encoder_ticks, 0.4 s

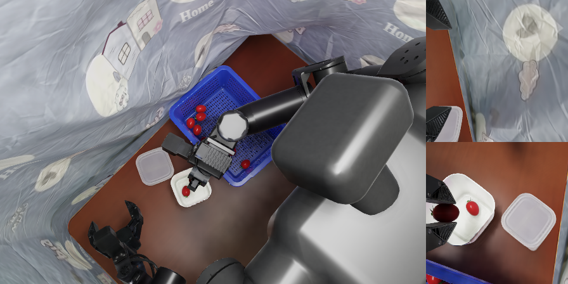R joints -26 -11 66 -85 -99 40 -63, 253 109 133, 6 23 -97, 26 -94 -21, 26. L joints 25 7 21 -102 -2 15 -33, 372 342 174, 79 -20 -58, -24 -97 1, 103. Camera 122 172 1273, 15 -16 -98, -73 -68 0
1749,1923,2803,1078,926,2504,1333,26,2330,2124,2285,883,2023,2222,1668,103

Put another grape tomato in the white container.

1711,1991,2856,1225,1003,2509,1469,15,2330,2124,2285,883,2023,2222,1668,103
